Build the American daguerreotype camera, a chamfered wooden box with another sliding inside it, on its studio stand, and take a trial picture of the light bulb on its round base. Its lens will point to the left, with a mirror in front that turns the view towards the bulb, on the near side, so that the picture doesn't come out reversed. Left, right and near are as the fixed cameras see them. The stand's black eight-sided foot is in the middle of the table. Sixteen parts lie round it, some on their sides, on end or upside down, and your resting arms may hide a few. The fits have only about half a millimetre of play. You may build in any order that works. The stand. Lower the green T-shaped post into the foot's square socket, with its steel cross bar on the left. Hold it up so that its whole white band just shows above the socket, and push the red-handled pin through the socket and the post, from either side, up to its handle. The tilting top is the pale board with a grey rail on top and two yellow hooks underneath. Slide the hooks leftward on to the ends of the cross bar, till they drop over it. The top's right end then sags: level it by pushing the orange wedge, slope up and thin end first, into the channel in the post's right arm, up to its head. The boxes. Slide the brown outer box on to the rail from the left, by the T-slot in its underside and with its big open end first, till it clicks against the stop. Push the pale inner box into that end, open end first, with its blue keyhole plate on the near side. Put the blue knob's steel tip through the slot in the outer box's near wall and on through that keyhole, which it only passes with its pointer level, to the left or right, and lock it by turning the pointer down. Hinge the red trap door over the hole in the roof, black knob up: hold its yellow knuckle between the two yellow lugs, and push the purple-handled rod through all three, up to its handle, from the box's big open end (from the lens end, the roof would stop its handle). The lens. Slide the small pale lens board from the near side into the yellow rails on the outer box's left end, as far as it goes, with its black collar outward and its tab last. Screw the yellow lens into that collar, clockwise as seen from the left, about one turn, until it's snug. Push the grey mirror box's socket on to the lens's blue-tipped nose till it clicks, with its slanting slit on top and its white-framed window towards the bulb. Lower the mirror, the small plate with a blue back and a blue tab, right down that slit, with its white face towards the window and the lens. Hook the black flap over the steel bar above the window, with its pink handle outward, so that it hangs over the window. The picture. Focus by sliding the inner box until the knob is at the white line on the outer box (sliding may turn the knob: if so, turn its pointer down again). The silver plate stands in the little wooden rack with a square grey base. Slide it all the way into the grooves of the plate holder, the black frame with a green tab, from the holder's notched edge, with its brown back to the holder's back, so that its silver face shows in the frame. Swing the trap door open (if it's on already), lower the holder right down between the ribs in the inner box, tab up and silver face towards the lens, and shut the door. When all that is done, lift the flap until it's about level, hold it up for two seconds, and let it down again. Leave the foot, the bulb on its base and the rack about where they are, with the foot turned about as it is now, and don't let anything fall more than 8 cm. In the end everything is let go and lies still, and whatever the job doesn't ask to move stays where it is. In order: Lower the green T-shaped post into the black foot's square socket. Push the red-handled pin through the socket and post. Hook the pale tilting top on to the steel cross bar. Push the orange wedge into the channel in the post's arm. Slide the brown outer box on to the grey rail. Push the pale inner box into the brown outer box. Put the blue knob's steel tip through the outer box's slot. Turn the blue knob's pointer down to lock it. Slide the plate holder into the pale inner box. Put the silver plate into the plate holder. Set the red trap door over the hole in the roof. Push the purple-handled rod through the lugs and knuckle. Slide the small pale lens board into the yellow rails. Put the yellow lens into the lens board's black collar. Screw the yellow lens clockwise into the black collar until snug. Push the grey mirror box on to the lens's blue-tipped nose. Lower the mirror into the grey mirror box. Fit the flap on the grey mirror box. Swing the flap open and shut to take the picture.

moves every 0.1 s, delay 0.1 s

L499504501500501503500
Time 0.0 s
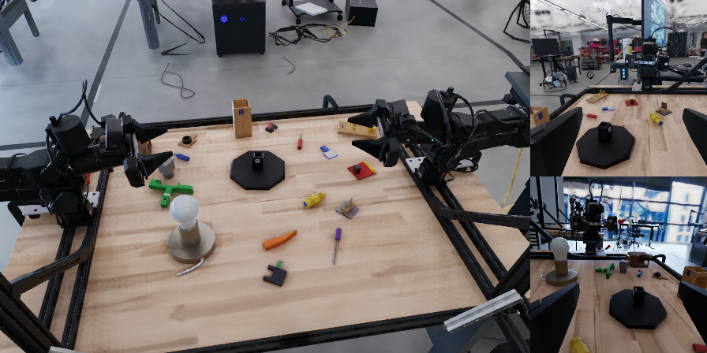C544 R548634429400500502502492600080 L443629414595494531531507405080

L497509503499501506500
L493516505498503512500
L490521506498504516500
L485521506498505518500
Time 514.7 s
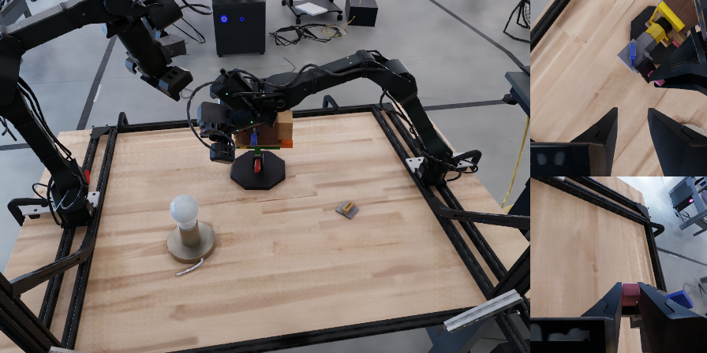C544 R457639435426554541496436577012 L444615437527594520570495428023

R501505500521499499500
R501503501520500499500
R501502501512500499500
R501503502512500500500
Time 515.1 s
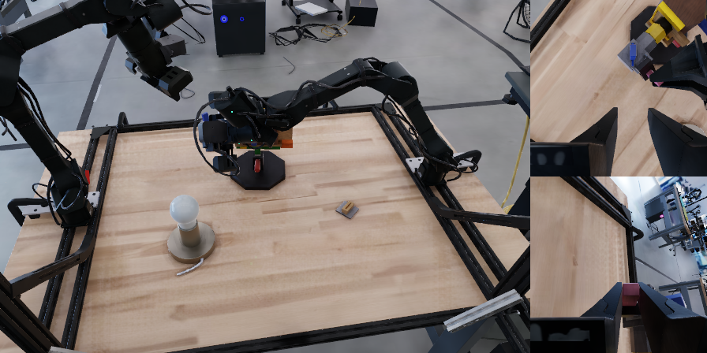C544 R457640435426542552494419558012 L444615437527594520570495428023

R501503502515499500500
R501503501513499499500
R501502501513500499500
R501503501515500500500
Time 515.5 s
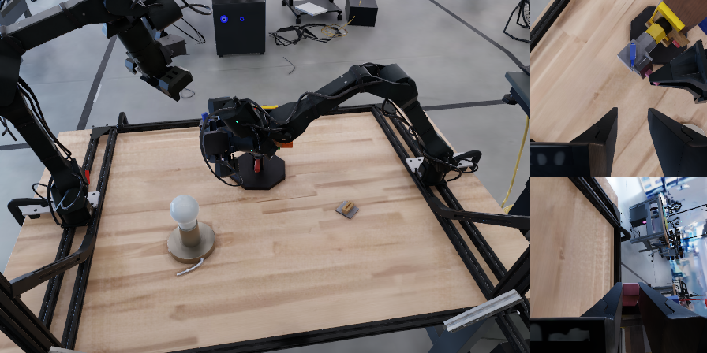C544 R457641436425534556493411545012 L444615437527594520570495428023

R501503501513499499500
R501504501513499498500
R501503503515500499500
R501503502513500500500
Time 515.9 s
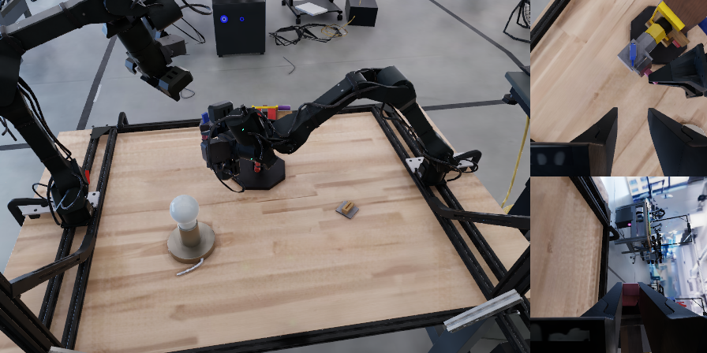C544 R458642437424522561492403525012 L444615437527594520570495428023

R501503502514499499500
R500502502515499500500
R500502502512499500500
R500502500508500499500
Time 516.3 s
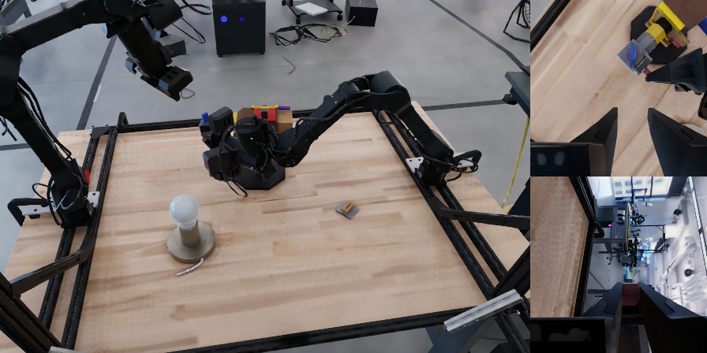C544 R458643437423510563491401505012 L444615437527594520570495428023

R500501501506500500500
R500500501504500500500
hold
hold
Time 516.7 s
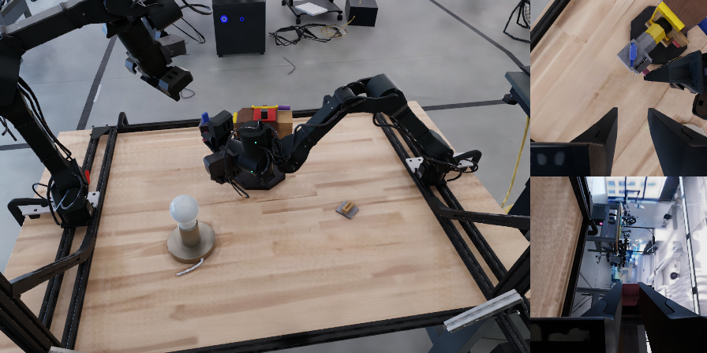C544 R457644437422507563491400500012 L444615437527594520570495428023

hold
hold
R500499500500500500514
R500499500500500500512
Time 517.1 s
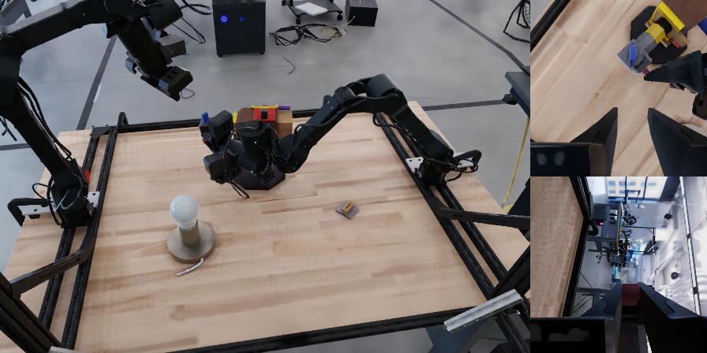C544 R457644437422507563491400500015 L444615437527594520570495428023

R500500500500500500508
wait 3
R501500499
R502500499
R505500497 L500501500500499500540
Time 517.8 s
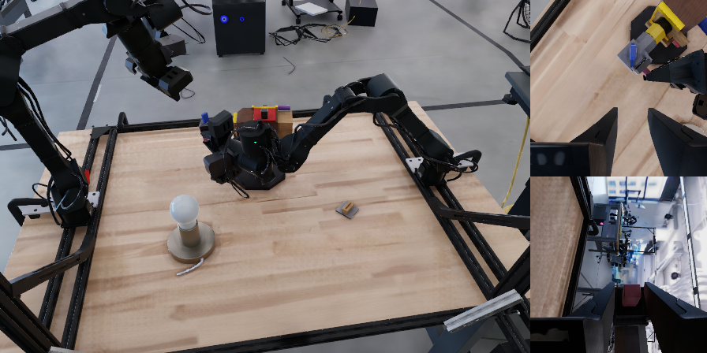C544 R458643437422507563491400500023 L444615437527594520570495428023

R507500494 L500500500500499500540
R507500494 L500500500500500500540
R507500495 L500499501500500500525
R506501496 L500499500500500500513
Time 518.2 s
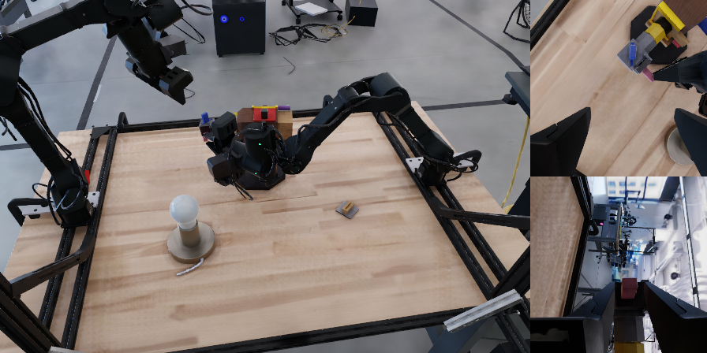C544 R460643435422507563491400500023 L444615437527594520570495429075

R506500497
R505500496
R505500497
R505501497
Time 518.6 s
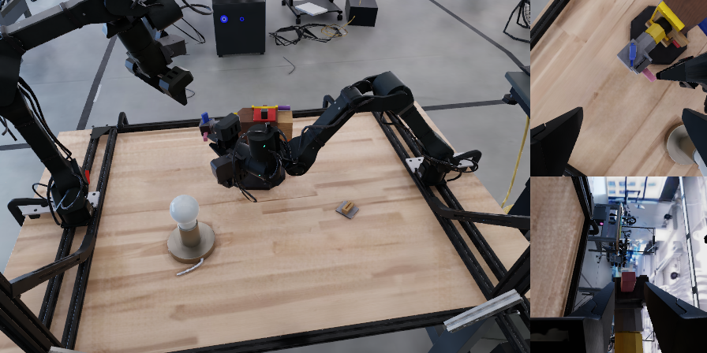C544 R462643433422507563491400500023 L444615437527594520570495429079

R504500497
R504501498
R504499497
R504500497
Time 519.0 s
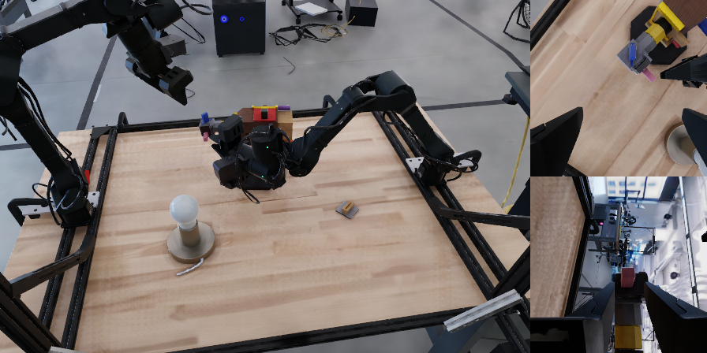C544 R464643432422507563491400500023 L444615437527594520570495429079

R504500497
R503500498
R503500498499500500540
R503501498500500500540
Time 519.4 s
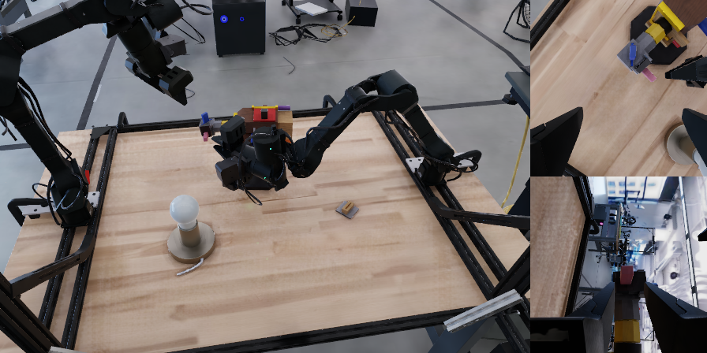C544 R465643431422507563491400500029 L444615437527594520570495429079

R504501498500500500540
R503502499500500499525
R502501500500500500513
hold
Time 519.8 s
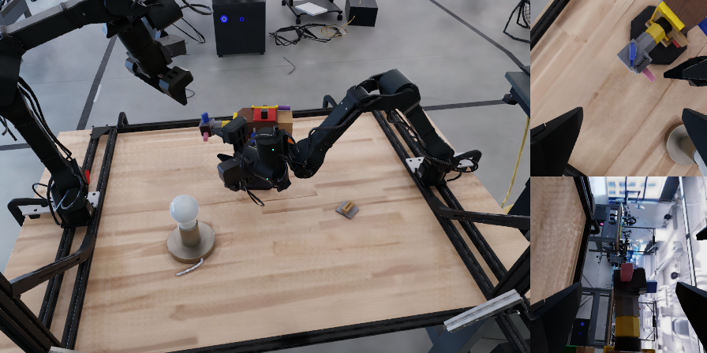C544 R466643430422507562491400500079 L444615437527594520570495429079

hold
hold
hold
hold
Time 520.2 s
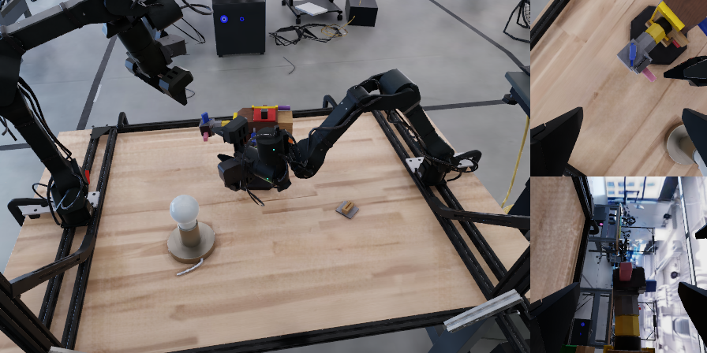C544 R466643430422507562492400501079 L444615437527594520570495429079

hold
hold
hold
hold
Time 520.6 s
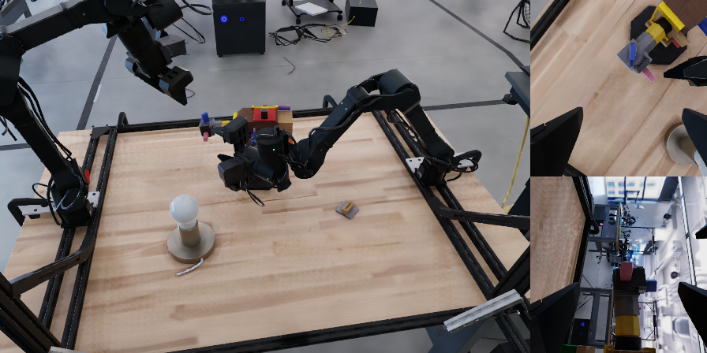C544 R466643430422507562492400501079 L444615437527594520570495429079

hold
hold
hold
hold
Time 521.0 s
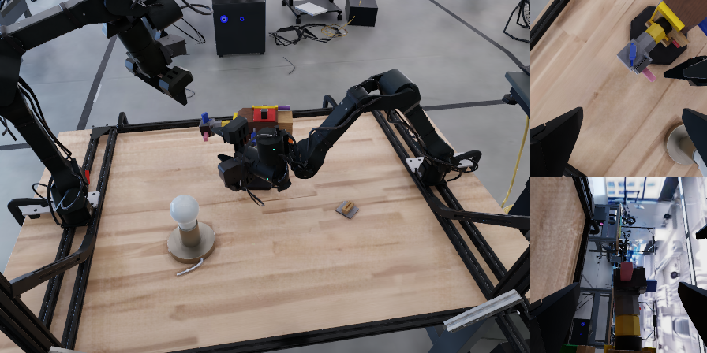C544 R466643431422507562492400501079 L444615437527594520570495429079

hold
hold
hold
hold
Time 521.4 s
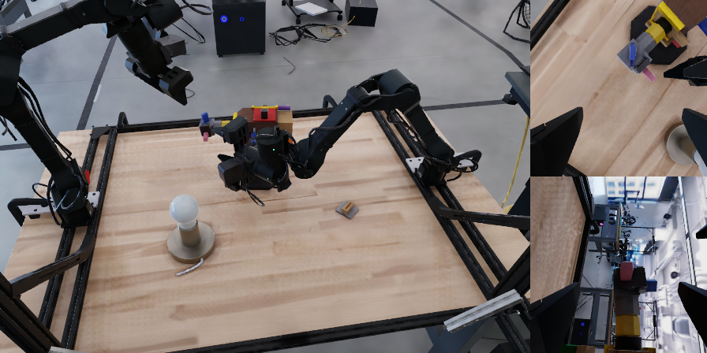C544 R466643431422507563492400501079 L444615437527594520570495429079

done
